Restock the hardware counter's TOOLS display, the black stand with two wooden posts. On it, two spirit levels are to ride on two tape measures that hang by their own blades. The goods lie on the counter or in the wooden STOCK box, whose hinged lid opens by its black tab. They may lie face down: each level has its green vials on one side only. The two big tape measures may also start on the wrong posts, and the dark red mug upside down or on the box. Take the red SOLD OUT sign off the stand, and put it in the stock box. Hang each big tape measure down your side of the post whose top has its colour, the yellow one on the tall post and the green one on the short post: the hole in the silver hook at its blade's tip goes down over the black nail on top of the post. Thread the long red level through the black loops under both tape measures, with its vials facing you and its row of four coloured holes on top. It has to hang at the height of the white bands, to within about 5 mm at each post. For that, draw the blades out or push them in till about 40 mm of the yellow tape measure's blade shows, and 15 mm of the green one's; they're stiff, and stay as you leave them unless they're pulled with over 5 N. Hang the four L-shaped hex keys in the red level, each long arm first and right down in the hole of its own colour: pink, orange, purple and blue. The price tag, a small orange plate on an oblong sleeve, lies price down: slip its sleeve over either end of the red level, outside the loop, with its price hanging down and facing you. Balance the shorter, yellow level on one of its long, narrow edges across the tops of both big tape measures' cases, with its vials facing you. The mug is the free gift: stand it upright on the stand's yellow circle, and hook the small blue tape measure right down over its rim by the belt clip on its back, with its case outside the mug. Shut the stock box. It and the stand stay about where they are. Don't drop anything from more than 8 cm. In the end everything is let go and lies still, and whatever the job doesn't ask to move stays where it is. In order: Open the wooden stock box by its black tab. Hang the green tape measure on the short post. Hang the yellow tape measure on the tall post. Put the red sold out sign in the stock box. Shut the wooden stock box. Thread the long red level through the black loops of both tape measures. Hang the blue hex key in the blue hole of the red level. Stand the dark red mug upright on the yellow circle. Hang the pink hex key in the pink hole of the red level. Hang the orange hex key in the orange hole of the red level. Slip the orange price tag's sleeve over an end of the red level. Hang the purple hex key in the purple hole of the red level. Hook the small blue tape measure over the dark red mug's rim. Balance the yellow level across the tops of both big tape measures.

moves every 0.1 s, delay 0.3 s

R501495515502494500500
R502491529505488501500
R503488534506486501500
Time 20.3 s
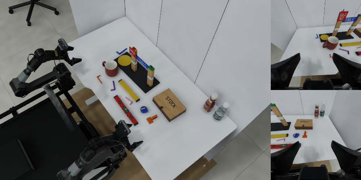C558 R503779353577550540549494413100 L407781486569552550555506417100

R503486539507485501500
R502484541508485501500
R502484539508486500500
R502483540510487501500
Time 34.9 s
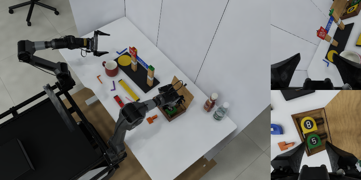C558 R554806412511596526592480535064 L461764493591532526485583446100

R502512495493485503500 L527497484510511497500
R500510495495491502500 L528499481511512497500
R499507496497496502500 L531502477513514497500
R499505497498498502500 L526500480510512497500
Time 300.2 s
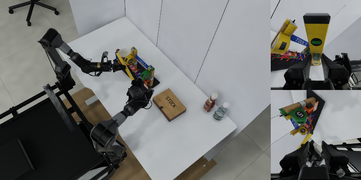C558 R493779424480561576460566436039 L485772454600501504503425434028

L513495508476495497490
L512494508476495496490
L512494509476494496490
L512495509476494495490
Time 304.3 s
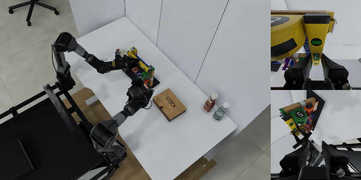C558 R493779424480561576460566436039 L504775465598501518501400500028

hold
hold
hold
L500501500
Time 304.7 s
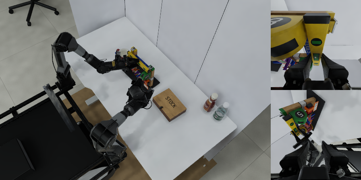C558 R493779424480561576460566436039 L504776465598502518502400500028

L500502500
hold
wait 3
L500500500500500500516
L500500500500500500516
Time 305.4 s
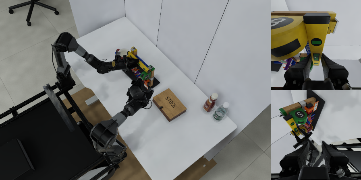C558 R493779424480561576460566436039 L504776465598502518502400500029

L500500500500500500512
hold
hold
hold
hold
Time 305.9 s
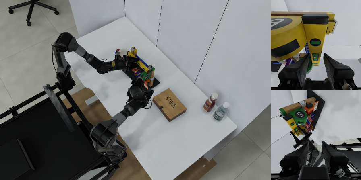C558 R493779424480561576460566436039 L504776465598501519501400500043

hold
L493501498
L486502497
L480501497
L478497496
L473495495
L471495495
L476496496
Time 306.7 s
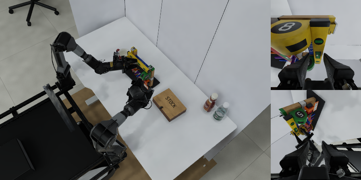C558 R493779424480561576460566436039 L499778465598503518503400500043

L479496497
L482496498
L483496498
L486496498
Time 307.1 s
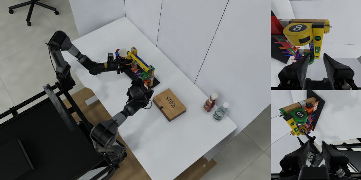C558 R493779424480561576460566436039 L491777463598503518502400501043

L488496498
L489496499
L489497499
L488497499
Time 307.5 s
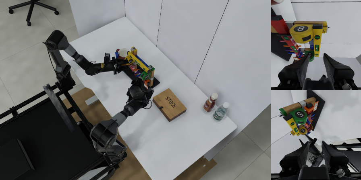C558 R493779424480561576460566436039 L487777462598502518502400501043

L490497499
L494497500
L496497500
L497497500
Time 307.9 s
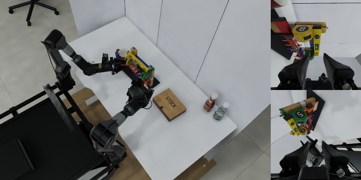C558 R493779424480561576460566436039 L484777462598502518502400501043

L497497500
L497497501
L498498501
hold
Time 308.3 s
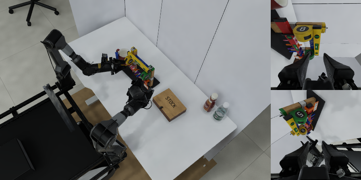C558 R493779424480561576460566436039 L484777462598502518502400501043

hold
hold
hold
hold
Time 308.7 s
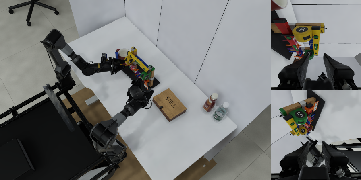C558 R493779424480561576460566436039 L483776462598501519501400500043

hold
hold
hold
hold
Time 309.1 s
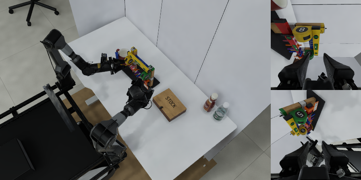C558 R493779424480561576460566436039 L483776462598501519501400500043

hold
hold
hold
hold
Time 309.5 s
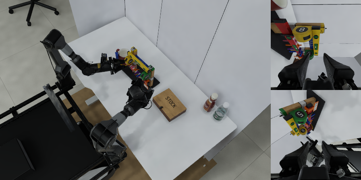C558 R493779424480561576460566436039 L483776462598501519501400500043

done
